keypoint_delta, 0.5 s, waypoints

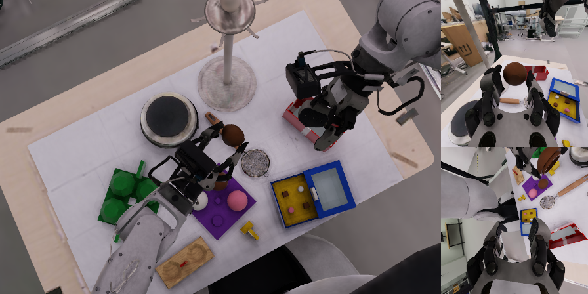R 166 746 158, -49 64 -59, -16 60 78, 61. L 23 812 168, 65 2 76, 76 5 -65, 48. Camera 1024, 0 98 18, 100 0 0

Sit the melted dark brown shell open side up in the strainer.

R497517530454428503471469477 L535505492495417485505413479
